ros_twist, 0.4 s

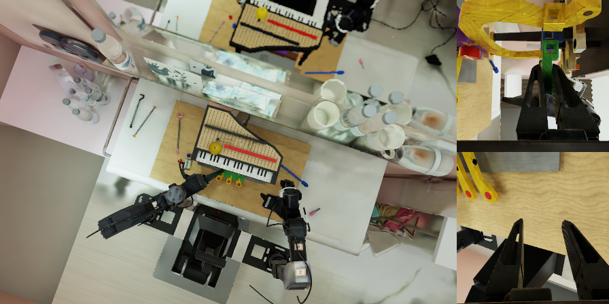R 282 -138 158, 16 45 -88, 4 -89 -45, 35. L 307 70 234, 75 -66 -1, 0 -1 100, 8. Camera 329 46 1296, 6 2 -100, 36 -93 0

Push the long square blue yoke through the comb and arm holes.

right_twist: {linear: {x: 0.042, y: -0.050, z: -0.034}, angular: {x: 0.21, y: 0.42, z: -0.53}}
right_gripper: {position: 0.034}
left_twist: {linear: {x: 0.002, y: -0.001, z: -0.006}, angular: {x: 0.01, y: 0.00, z: 0.00}}
left_gripper: {position: 0.000}
